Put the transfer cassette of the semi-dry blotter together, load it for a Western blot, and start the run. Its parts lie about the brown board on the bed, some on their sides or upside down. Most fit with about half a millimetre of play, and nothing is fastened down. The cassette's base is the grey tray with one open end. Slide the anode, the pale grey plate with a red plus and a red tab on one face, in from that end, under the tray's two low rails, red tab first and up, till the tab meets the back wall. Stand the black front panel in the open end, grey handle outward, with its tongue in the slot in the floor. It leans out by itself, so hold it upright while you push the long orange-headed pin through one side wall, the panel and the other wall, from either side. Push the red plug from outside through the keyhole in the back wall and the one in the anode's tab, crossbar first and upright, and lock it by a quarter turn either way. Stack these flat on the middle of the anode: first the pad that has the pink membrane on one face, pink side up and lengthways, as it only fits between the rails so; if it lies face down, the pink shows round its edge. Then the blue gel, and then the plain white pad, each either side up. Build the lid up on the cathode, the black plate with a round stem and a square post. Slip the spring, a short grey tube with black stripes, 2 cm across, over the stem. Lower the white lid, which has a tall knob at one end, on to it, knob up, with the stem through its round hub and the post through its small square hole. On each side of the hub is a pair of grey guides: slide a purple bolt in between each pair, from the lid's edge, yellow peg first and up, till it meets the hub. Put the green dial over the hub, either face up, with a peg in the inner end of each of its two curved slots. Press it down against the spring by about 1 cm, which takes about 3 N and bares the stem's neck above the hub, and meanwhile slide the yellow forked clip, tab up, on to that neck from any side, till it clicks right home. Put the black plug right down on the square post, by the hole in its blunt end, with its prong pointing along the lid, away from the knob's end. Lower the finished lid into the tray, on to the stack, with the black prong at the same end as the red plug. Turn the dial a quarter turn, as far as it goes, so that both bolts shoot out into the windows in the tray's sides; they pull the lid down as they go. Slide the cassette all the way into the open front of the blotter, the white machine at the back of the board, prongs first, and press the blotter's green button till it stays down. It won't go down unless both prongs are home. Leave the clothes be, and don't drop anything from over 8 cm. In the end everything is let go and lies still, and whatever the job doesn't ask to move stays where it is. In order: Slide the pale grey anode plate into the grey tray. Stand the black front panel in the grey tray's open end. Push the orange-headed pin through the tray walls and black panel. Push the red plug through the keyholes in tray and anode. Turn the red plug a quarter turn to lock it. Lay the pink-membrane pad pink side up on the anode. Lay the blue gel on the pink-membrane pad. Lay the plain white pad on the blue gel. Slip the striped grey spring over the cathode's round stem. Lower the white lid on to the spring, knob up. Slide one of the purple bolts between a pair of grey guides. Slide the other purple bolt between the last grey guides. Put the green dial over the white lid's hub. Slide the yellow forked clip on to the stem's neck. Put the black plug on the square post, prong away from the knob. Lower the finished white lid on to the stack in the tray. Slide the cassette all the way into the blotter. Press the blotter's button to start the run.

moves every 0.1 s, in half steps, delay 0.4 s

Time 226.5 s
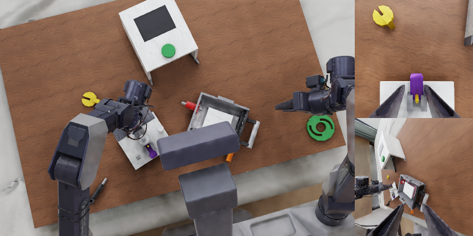C582 R571791295432573500573568499033 L471823288498600503584500555036

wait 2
L490502516
L478504529
L472508536
L469510531
L483508518498498499463
L492506506498498499463
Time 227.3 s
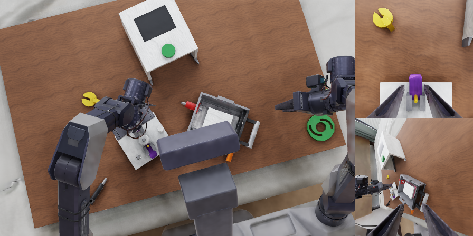C582 R571791295432573500573568499033 L471822290498600504584499554036

L499506498498500499478
L499504498
hold
hold
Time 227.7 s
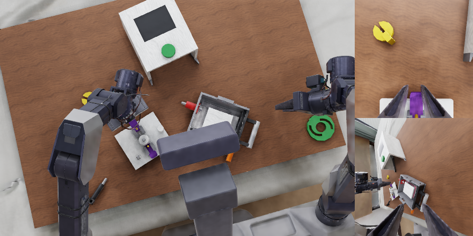C582 R571791295432573500573568499033 L467823295498600504584499555012

hold
L506500491
L515500481
L518498478
L520494480
L514492487
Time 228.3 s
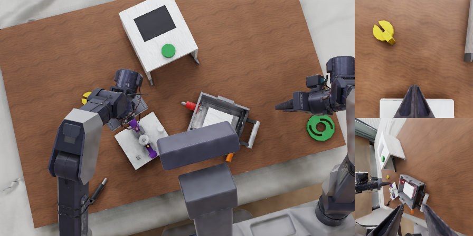C582 R571791295432573500573568499033 L467823295498600503584499555000

L511492489
L508494494
L507494496
L499480504
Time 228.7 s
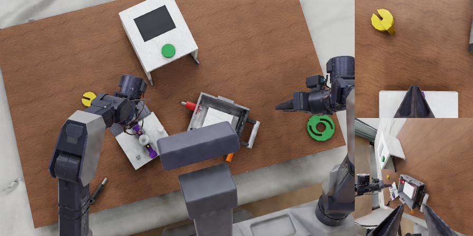C582 R571791295432573500573568499033 L469824291498600502584500555000

L493464511
L494468513502500499536
L499482512504500499536
L501492502500500500526
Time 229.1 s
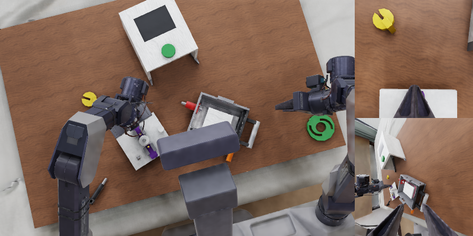C582 R571791295432573500573568499033 L469824290498600502584501555000

L502496501500500500507
L501496502
L501496502
hold
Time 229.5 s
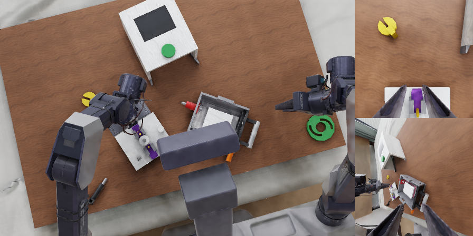C582 R571791295432573500573568499033 L469820291498600503584500555032

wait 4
R502502499507496498500 L492478492
R506502500516492496500 L486456484
R514506495520488493500 L470444471
R522510494522486494500 L460444464
R525510492520490493500 L458452462
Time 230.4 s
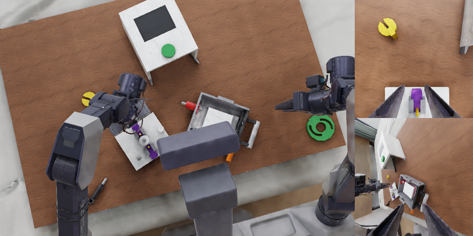C582 R571791295432574500574568500033 L469819291498600503584500555036

R532514490518492494540 L456456463
R536518489520490495540 L453458458
R540522488518492494540 L450458455
R545526485518492494528 L450458455
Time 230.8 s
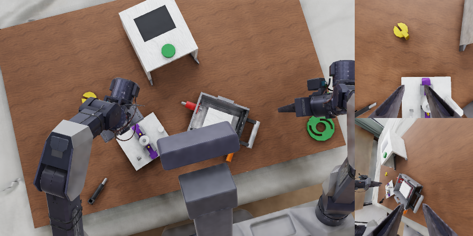C582 R574793294435576505576563518033 L463809284498600502584501554036

R552528485518492494516 L450460455501498498500
R554530483516492494505 L450462455
R557532482518492494500 L448464453
R560536479518492494500 L448464449
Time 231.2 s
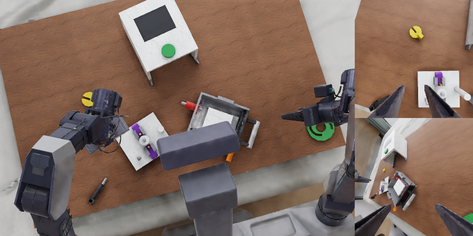C582 R581796292437577511575557533084 L455803276498600502584501554036

R555534480514496495500 L454468455
R557536482516496496500 L462474465
R561538481520492495500 L469478469
R551534481513496497500 L476484475
